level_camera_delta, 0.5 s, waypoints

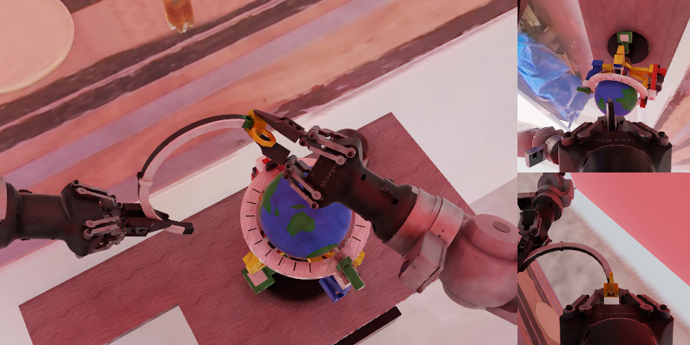R -2 524 331, -84 -20 50, 44 -78 43, 22. L -119 623 254, 81 56 19, -39 26 88, 12. Camera 882, 0 89 46, 100 0 0

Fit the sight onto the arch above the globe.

R490493497500500500478 L500500500500500500488
